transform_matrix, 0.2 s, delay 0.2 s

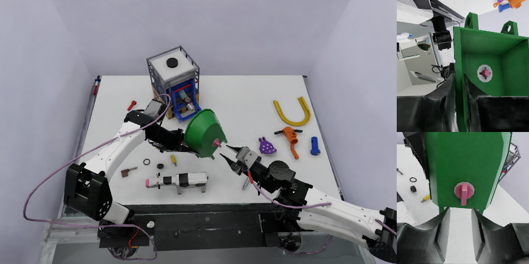R 195 -59 250, 64 77 1, 71 -60 36, 29. L 211 47 228, -13 -75 -65, 92 -34 21, 10. Camera -169 60 981, 52 -3 -86, -3 -100 2
right matrix: -0.281 0.713 0.643 0.195 0.223 -0.603 0.766 -0.059 0.934 0.358 0.011 0.250; gripper: 0.029
left matrix: 0.374 0.919 -0.127 0.211 0.575 -0.337 -0.746 0.047 -0.728 0.206 -0.654 0.228; gripper: 0.010

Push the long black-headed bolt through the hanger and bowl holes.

right matrix: -0.284 0.703 0.653 0.195 0.221 -0.614 0.757 -0.060 0.933 0.359 0.019 0.252
left matrix: 0.374 0.919 -0.126 0.211 0.576 -0.337 -0.745 0.047 -0.727 0.206 -0.655 0.228; gripper: 0.000
